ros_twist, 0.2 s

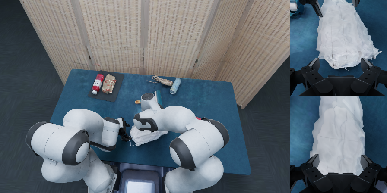R 339 -26 107, -14 -9 -99, -85 -50 17, 85. L 289 107 90, 20 -61 -77, -95 -32 1, 85. Camera -120 -18 1253, 52 4 -85, 10 -99 2

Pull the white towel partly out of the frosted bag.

right_twist: {linear: {x: 0.000, y: 0.000, z: -0.013}, angular: {x: 0.00, y: 0.00, z: 0.00}}
right_gripper: {position: 0.085}
left_twist: {linear: {x: 0.007, y: -0.022, z: -0.026}, angular: {x: 0.00, y: -0.01, z: 0.28}}
left_gripper: {position: 0.085}
